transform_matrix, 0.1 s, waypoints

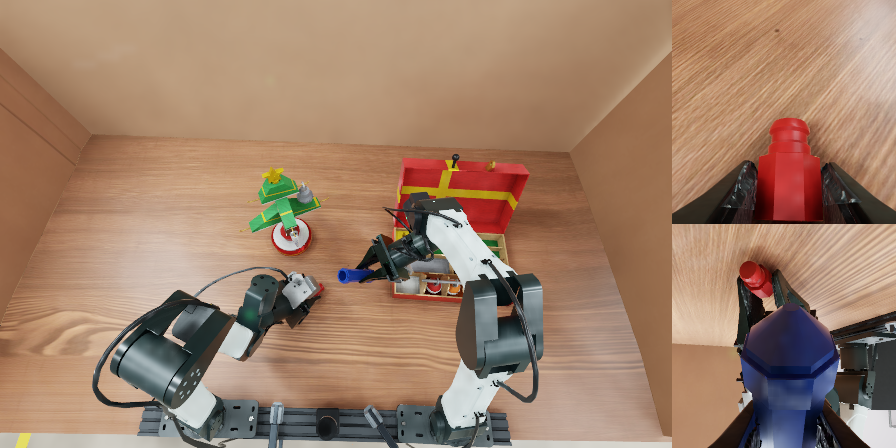R 296 -68 133, -29 77 -57, -94 -35 -1, 27. L 280 52 17, 49 -65 -57, -80 -60 0, 26. Camera 54 -19 862, 45 2 -89, 3 -100 -1
right matrix: 0.204 -0.936 -0.286 0.296 -0.529 -0.351 0.773 -0.068 -0.824 -0.006 -0.567 0.133; gripper: 0.027
left matrix: 0.347 -0.797 0.494 0.280 -0.457 -0.604 -0.654 0.052 0.819 0.001 -0.573 0.017; gripper: 0.026

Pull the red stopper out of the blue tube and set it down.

right matrix: 0.201 -0.938 -0.281 0.297 -0.536 -0.346 0.770 -0.069 -0.820 -0.005 -0.572 0.133; gripper: 0.000
left matrix: 0.345 -0.804 0.485 0.280 -0.457 -0.595 -0.661 0.052 0.820 0.007 -0.573 0.020; gripper: 0.042
